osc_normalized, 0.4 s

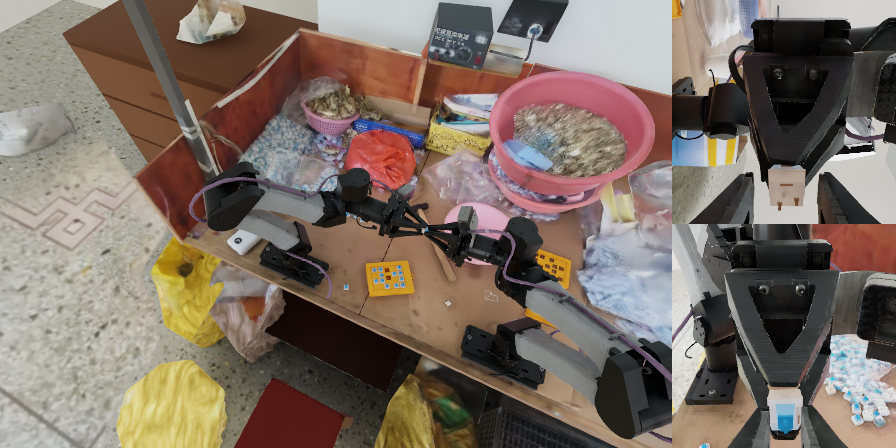R 124 -24 242, 0 100 -9, 100 0 -1, 12. L 123 3 242, 1 -100 -1, 1 -1 100, 25. Camera -353 0 928, 49 23 -84, 43 -90 0

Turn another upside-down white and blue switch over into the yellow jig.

[-0.006, 0.000, -0.052, -0.096, -0.034, 0.026, 0.81, 0.000, 0.101, -0.002, 0.058, 0.013, 0.012, 0.46]
